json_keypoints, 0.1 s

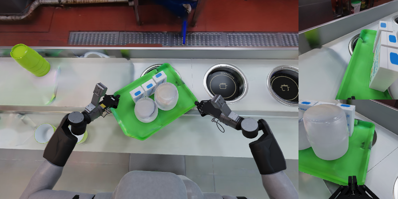R 409 -197 162, 55 67 -49, 77 -63 0, 0. L 452 201 154, 64 -48 -60, -61 -80 -1, 0. Camera 153 0 1007, 31 4 -95, 1 -100 -4
{"right": {"points": [343.1, -277.8, 221.0, 401.7, -191.0, 161.6, 417.1, -203.7, 161.7]}, "left": {"points": [374.5, 258.5, 225.8, 445.4, 192.7, 154.1, 457.6, 208.6, 154.3]}}

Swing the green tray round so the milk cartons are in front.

{"right": {"points": [369.6, -259.0, 236.2, 414.7, -174.9, 162.9, 431.3, -186.0, 163.0]}, "left": {"points": [405.9, 249.4, 242.6, 464.2, 183.9, 160.1, 477.7, 198.7, 160.3]}}
